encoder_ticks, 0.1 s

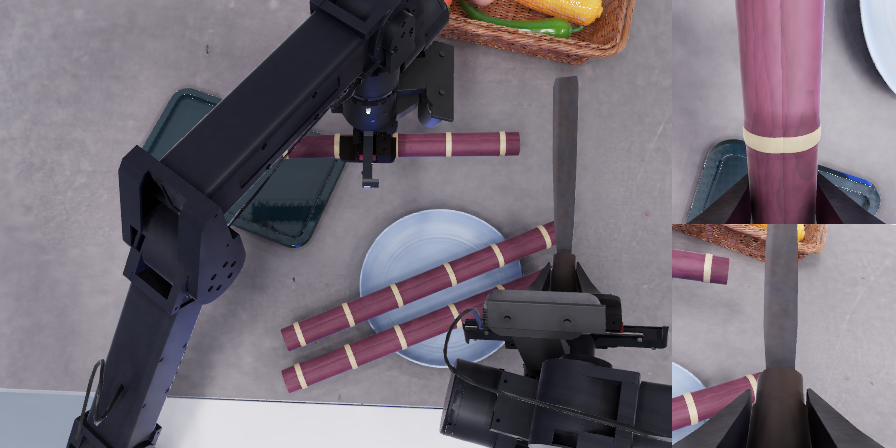R joints 77 71 48 -64 64 72, 196 -151 183, 87 -19 -46, -7 -96 26, 26. L joints -37 134 130 -86 -3 54, 372 48 111, 0 4 -100, -100 -1 0, 28. Camera -13 11 852, 36 9 -93, 5 -100 -7
2921,2860,2591,1315,2782,2862,26,1624,3574,3523,1069,2018,2660,28

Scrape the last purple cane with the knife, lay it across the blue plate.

2921,2860,2591,1315,2782,2862,0,1618,3569,3538,1058,2032,2647,0
